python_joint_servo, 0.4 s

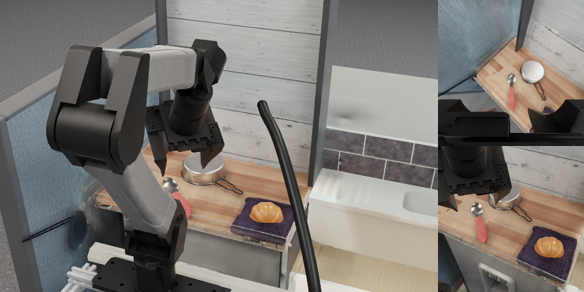R joints 2 59 42 -46 -22 -35, 211 47 102, 41 39 -82, 68 -73 -1, 74. Camera -602 -344 647, 81 32 -49, 37 -93 0
arm.servo_j([0.034, 1.023, 0.734, -0.806, -0.383, -0.617])
arm.gripper.move(0.074)

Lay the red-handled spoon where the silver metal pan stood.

finish()
